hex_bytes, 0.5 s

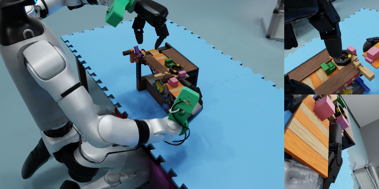R 97 482 657, -43 -31 85, 89 0 45, 48, tips 3 57 128, 0 114 121, -42 46 51. L 19 399 755, -6 99 -14, -80 4 60, 50, tips -8 -57 130, -9 -116 125, -46 -48 60. Camera 655, 0 62 79, 100 0 0

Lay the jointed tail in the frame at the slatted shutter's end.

7F28938447D980C815FFF800800800800800800800800800800800800800800800671800800800800800800800800800
